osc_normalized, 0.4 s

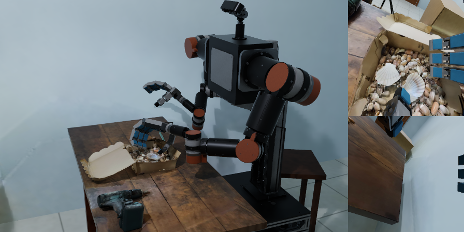R 279 -490 131, 78 -2 -62, 0 100 -2, 141, tips -102 -34 150, -164 -200 127, -134 -218 125, -105 -237 123. L 462 58 76, 41 17 -90, 74 -64 21, 66, tips -101 58 140, -114 138 143, -85 152 141, -56 165 137. Camera 948 1675 859, -32 -88 -34, -94 34 0

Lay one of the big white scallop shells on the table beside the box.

[0.000, 0.000, 0.000, 0.000, 0.000, 0.000, -0.99, 0.000, 0.000, 0.000, 0.000, 0.000, 0.000, 0.000, 0.000, 0.000, 0.000, 0.000, 0.000, -0.003, 0.014, -0.163, 0.096, -0.015, -0.003, 0.05, 0.000, 0.000, 0.000, 0.000, 0.000, 0.000, 0.000, 0.000, 0.000, 0.000, 0.000, 0.000]
